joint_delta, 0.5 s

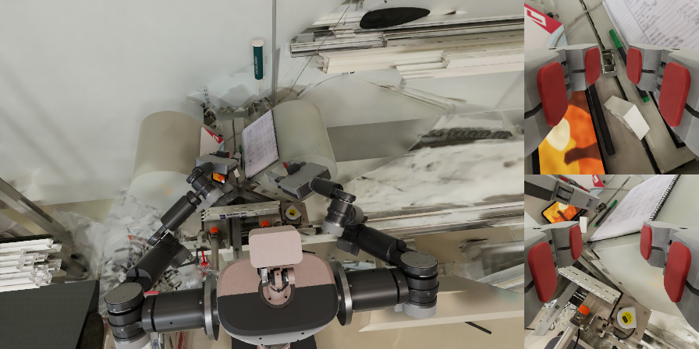R joints -43 113 -153 122 -2 -122 -138, 517 -69 390, 70 37 -62, 47 -88 0, 71. L joints -138 -103 139 -70 -4 68 -35, 716 110 247, 69 -28 -66, -38 -93 0, 33. Camera -197 33 1428, 56 -3 -83, -10 -99 -3

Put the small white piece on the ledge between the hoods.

R500500500500500500500499 L467517497282440750485516
